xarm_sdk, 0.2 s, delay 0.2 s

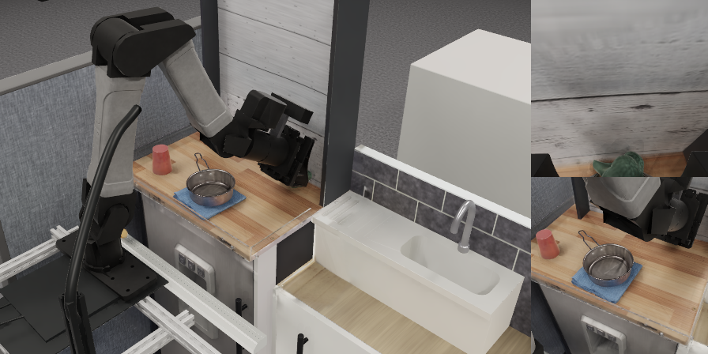R 411 -76 18, 84 -9 -53, -11 -99 0, 39. Camera -427 -743 730, 62 56 -55, 67 -74 1
arm.set_servo_cartesian([410.8, -76.2, 18.3, -179.9, -58.2, -6.1])
arm.set_gripper_position(444)

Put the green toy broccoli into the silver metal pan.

arm.set_servo_cartesian([369.8, -54.8, 107.4, -179.8, -59.9, -5.8])
arm.set_gripper_position(225)
